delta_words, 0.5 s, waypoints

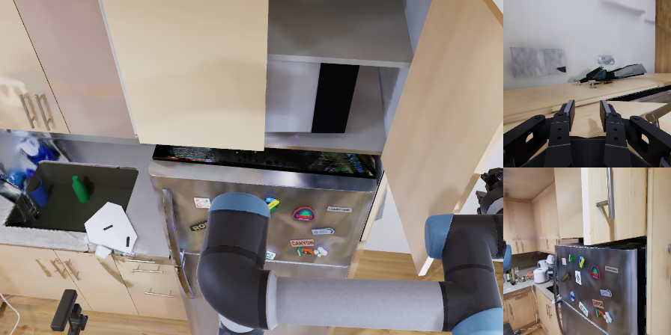R 504 793 609, 20 53 82, -12 85 -52, 32. Camera 1336, 0 77 64, 100 0 0

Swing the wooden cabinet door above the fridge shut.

R left 46 near 2 open 1
